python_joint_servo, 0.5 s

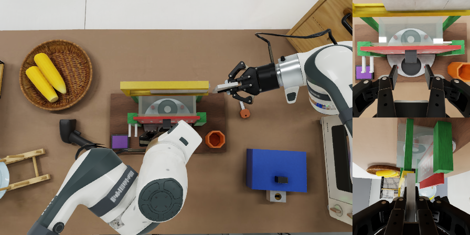R joints 0 31 2 -86 62 99 63, 661 -126 184, -11 88 -47, -99 -15 -5, 11. L joints -29 1 -11 -116 19 134 -48, 532 46 196, 37 2 -93, -2 -100 -3, 50. Camera 484 11 870, 13 1 -99, -1 -100 -1
right.servo_j([0.007, 0.535, 0.033, -1.508, 1.077, 1.729, 1.093])
right.gripper.move(0.011)
left.servo_j([-0.500, 0.021, -0.188, -2.029, 0.329, 2.343, -0.830])
left.gripper.move(0.050)

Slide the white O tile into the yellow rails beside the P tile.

right.servo_j([0.007, 0.564, 0.033, -1.474, 1.050, 1.721, 1.139])
right.gripper.move(0.000)
left.servo_j([-0.499, 0.020, -0.191, -2.031, 0.338, 2.341, -0.850])
